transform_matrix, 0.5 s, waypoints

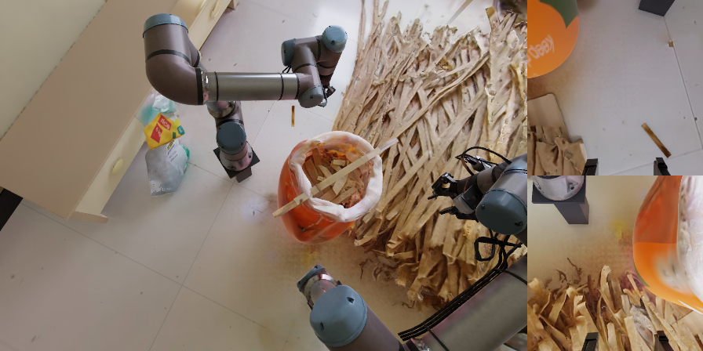R 387 -197 707, -13 -2 -99, -1 100 -2, 46. L 388 373 513, 0 1 -100, -27 96 1, 46. Camera -113 -28 1490, 14 22 -97, 85 -53 0
right matrix: -0.991 -0.006 -0.132 0.387 -0.003 1.000 -0.019 -0.197 0.132 -0.018 -0.991 0.707; gripper: 0.046
left matrix: -0.962 -0.274 -0.003 0.388 -0.274 0.962 0.005 0.373 0.001 0.006 -1.000 0.513; gripper: 0.046

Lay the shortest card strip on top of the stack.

right matrix: -0.992 0.007 -0.127 0.399 0.010 1.000 -0.021 -0.280 0.127 -0.022 -0.992 0.715
left matrix: -0.961 -0.275 -0.001 0.387 -0.275 0.961 0.004 0.373 0.000 0.005 -1.000 0.514
